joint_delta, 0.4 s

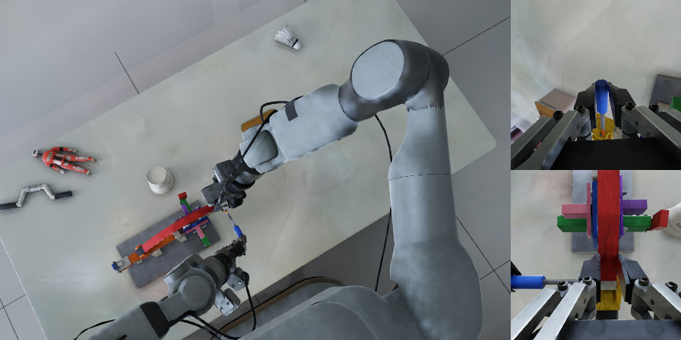R joints 35 64 -116 98 70 -6 -14, 379 -6 146, -1 47 -88, 100 3 0, 19. L joints 20 -45 65 -121 61 5 47, 273 -30 136, 27 -47 -84, -5 86 -50, 13. Camera 143 0 1365, 21 -12 -97, -48 -88 0

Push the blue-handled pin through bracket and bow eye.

R500500500500500500500481 L492497493511491490495487
